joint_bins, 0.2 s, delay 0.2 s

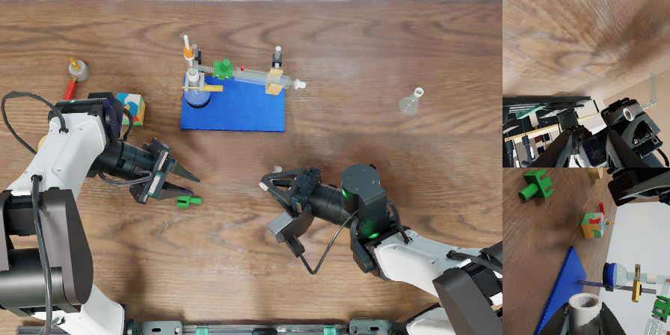R joints 27 88 19 47 -35 -95, 270 -6 129, 43 85 -31, 25 22 94, 18. L joints 2 103 66 -71 51 -39, 262 133 136, -15 -79 -60, 82 -44 37, 24. Camera 31 33 906, 32 -1 -95, -1 -100 1

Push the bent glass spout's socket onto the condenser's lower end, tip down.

116 125 136 112 131 134 0 128 128 128 128 128 128 67
